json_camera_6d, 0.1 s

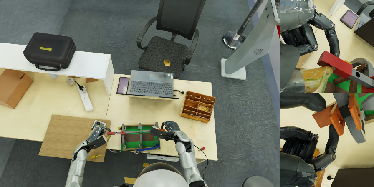R 140 241 1200, -40 40 82, -5 -91 42, 21, tips 28 113 124, 18 141 135, 2 107 74, -19 110 78, -39 109 74. L -184 249 1168, 86 16 49, 7 90 -43, 15, tips 56 -117 111, 56 -140 128, 28 -105 68, 7 -114 72, -12 -119 68. Camera 1320, 1 -46 -89
{"right": {"position": [0.140, 0.241, 1.200], "rotation": [-0.917, -0.122, -0.381, -0.054, -0.906, 0.419], "gripper": 0.021, "thumb": [0.028, 0.113, 0.124], "index": [0.018, 0.141, 0.135], "middle": [0.002, 0.107, 0.074], "ring": [-0.019, 0.110, 0.078], "little": [-0.039, 0.109, 0.074]}, "left": {"position": [-0.184, 0.249, 1.168], "rotation": [0.509, -0.405, -0.759, 0.072, 0.899, -0.432], "gripper": 0.015, "thumb": [0.056, -0.117, 0.111], "index": [0.056, -0.140, 0.128], "middle": [0.028, -0.105, 0.068], "ring": [0.007, -0.114, 0.072], "little": [-0.012, -0.119, 0.068]}}

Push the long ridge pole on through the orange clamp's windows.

{"right": {"position": [0.140, 0.242, 1.200], "rotation": [-0.917, -0.122, -0.381, -0.054, -0.906, 0.419], "gripper": 0.000, "thumb": [0.028, 0.112, 0.124], "index": [0.018, 0.140, 0.134], "middle": [0.002, 0.107, 0.074], "ring": [-0.019, 0.110, 0.078], "little": [-0.039, 0.109, 0.074]}, "left": {"position": [-0.180, 0.248, 1.168], "rotation": [0.509, -0.405, -0.759, 0.073, 0.899, -0.431], "gripper": 0.000, "thumb": [0.056, -0.117, 0.111], "index": [0.056, -0.139, 0.128], "middle": [0.028, -0.105, 0.068], "ring": [0.007, -0.114, 0.072], "little": [-0.012, -0.119, 0.068]}}
